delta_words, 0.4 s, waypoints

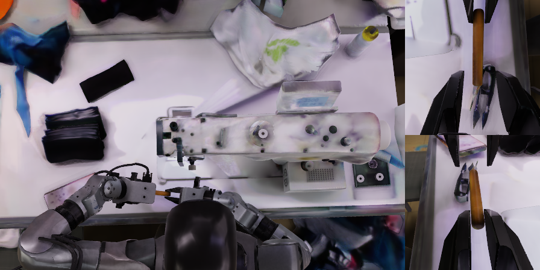R -90 1059 2, -94 33 13, 14 1 99, 11. L -158 1035 7, 42 91 -6, -12 -1 -99, 30. Camera 1104, 0 99 15, 100 0 0

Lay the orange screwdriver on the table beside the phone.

R right 0 close 11 L right 7 down 26 tipaway 0 close 1
